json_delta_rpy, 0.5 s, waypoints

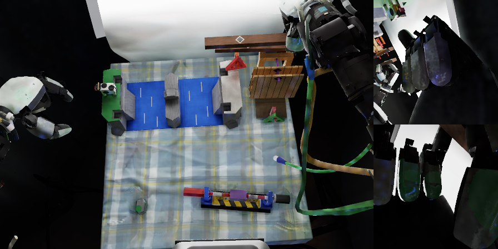R 633 -183 222, -1 45 -89, -100 -1 0, 21, tips 51 99 66, 58 55 71, 29 84 -6, 46 77 -14, 60 74 -27. L 488 323 167, 6 -75 -66, 100 1 8, 56, tips 22 -112 81, 27 -33 87, 19 -76 9, 36 -75 -1, 51 -74 -12. Camera 165 -7 924, 36 6 -93, 1 -100 -6

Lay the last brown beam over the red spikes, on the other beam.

{"right": {"position": {"x": 19.8, "y": -26.1, "z": -12.4}, "rotation": {"roll": 1.1, "pitch": 0.2, "yaw": -1.7}, "grip": 0.00, "thumb": {"thumb_x": 0.1, "thumb_y": 0.1, "thumb_z": 0.0}}, "left": {"position": {"x": 0.0, "y": -0.3, "z": 0.0}, "grip": 0.64, "thumb": {"thumb_x": 0.2, "thumb_y": 0.8, "thumb_z": 0.0}, "index": {"index_x": 0.1, "index_y": -0.4, "index_z": -0.1}}}
